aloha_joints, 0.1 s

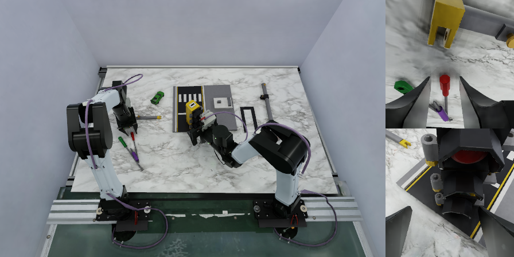R joints 46 114 37 64 9 0, 347 17 47, 78 58 -22, 60 -80 2, 85. L joints 4 116 80 -52 1 -14, 343 321 13, 3 0 -100, 33 -94 1, 35. Camera -108 40 840, 49 -1 -87, -1 -100 0
[0.068, 2.017, 1.389, -0.902, 0.019, -0.250, 0.41, 0.798, 1.984, 0.649, 1.116, 0.150, 0.006, 0.99]

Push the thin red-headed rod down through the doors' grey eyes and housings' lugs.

[0.068, 2.018, 1.392, -0.911, 0.013, -0.251, 0.41, 0.798, 1.984, 0.649, 1.116, 0.150, 0.006, 1.00]
